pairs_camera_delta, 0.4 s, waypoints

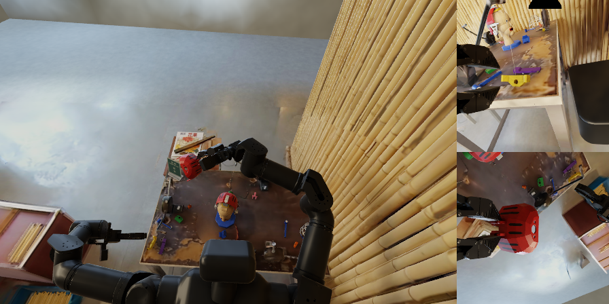R -129 43 1054, -58 23 78, -43 -90 -5, 29. L -459 457 1182, 80 21 56, -60 39 70, 35. Camera 1261, 2 -66 -75

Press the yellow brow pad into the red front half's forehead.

R: position x=+0 y=+0 z=+0 rotation rx=+0.0 ry=+0.0 rz=+0.0 grip=-29 | L: position x=+0 y=+4 z=+1 rotation rx=+0.0 ry=+0.0 rz=+0.2 grip=+1
